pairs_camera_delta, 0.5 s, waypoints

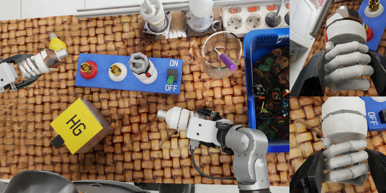R 129 66 770, -49 -17 85, 22 -97 -7, 52. L -292 -80 794, 76 -41 50, 39 91 15, 49. Camera 853, -18 -15 -97

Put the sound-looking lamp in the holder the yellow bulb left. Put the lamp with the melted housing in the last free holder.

R: position x=+0 y=+0 z=+0 rotation rx=+0.0 ry=+0.1 rz=-0.1 grip=-12 | L: position x=+32 y=-19 z=-18 rotation rx=+12.5 ry=-24.0 rz=+21.6 grip=-10
